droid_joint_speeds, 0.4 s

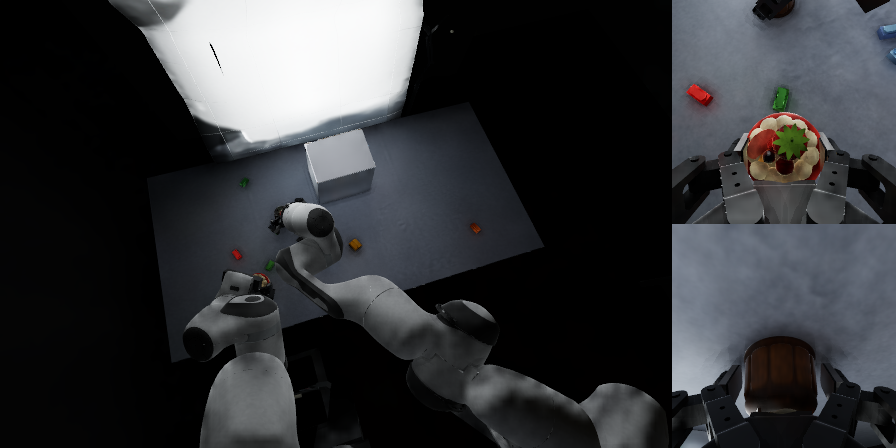R joints 47 78 -25 -52 44 158 114, 756 230 16, 48 31 -82, -54 84 0, 68. L joints 8 16 1 -136 -73 161 64, 541 342 87, 41 -24 -88, -52 -85 -1, 53. Camera 356 166 1009, 30 -9 -95, -29 -96 0

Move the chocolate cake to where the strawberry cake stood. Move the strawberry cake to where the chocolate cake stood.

[0.13, -0.54, 0.05, -0.68, 0.07, 0.11, -0.24, 0.00, 0.00, 0.00, 0.00, 0.00, 0.00, 0.00, 0.00, 0.85]
